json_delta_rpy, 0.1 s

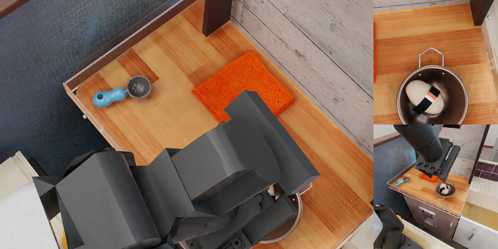R 215 -45 148, 58 -7 -81, -9 -100 1, 57. Camera 98 -133 758, 23 30 -93, 78 -62 0

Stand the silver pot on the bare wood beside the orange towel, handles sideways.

{"arm": {"position": {"x": -2.2, "y": -0.6, "z": -1.4}, "rotation": {"roll": 0.0, "pitch": 0.3, "yaw": 0.0}}}
